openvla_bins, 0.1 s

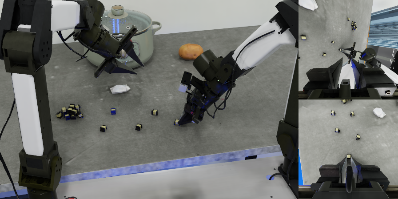R 93 59 1280, -56 62 55, 21 -53 82, 12. L -32 -85 1204, 72 48 50, 65 -71 -27, 26. Camera 748, 0 -85 -53

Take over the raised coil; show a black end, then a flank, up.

128 127 127 128 128 128 0 128 128 128 128 128 128 75
